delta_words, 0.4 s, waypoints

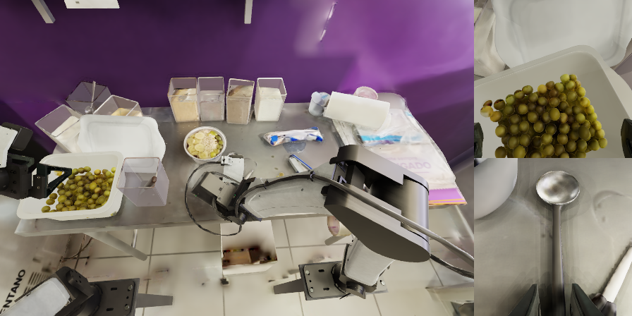R 7 603 308, -1 69 73, 100 0 1, 23. L -407 429 247, 19 71 68, 97 -2 -26, 98. Camera 623, 3 84 55, 100 -4 0

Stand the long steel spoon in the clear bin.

R right 1 down 7 tipnear 1 open 1 L right 0 open 1
